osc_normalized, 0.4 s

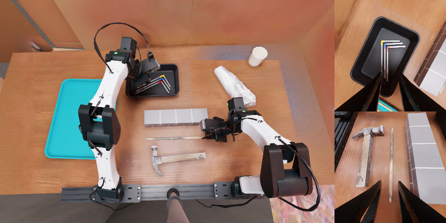R 235 -129 70, -2 67 -75, 100 0 -3, 34. L 487 124 138, 23 -34 -91, -89 -45 -5, 35. Camera 30 30 913, 35 0 -94, -3 -100 -1

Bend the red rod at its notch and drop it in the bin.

[0.000, -0.001, -0.005, 0.000, 0.000, 0.000, 0.25, 0.001, -0.011, 0.005, -0.001, -0.004, 0.000, 0.26]
